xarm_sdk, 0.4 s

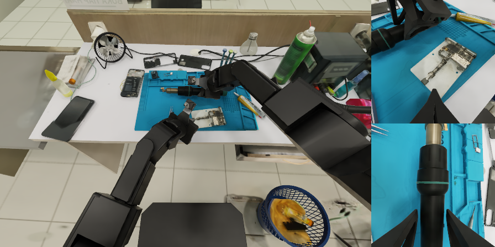R 679 -27 41, 37 47 -80, 91 0 42, 39. L 525 8 46, 62 -50 -60, -63 -77 -1, 0. Base. Camera 218 26 569, 50 1 -87, 0 -100 -1
right.set_servo_cartesian([679.2, -26.8, 41.4, 152.5, -25.1, 102.3])
right.set_gripper_position(332)
left.set_servo_cartesian([524.7, 8.1, 46.3, -179.2, -53.2, -39.9])
left.set_gripper_position(0)
base.move(0.0, 0.0, 0.0)

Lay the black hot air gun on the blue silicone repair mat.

right.set_servo_cartesian([678.6, -24.9, 34.7, 152.3, -25.1, 103.2])
right.set_gripper_position(190)
left.set_servo_cartesian([523.3, 1.3, 45.1, -179.7, -53.1, -39.9])
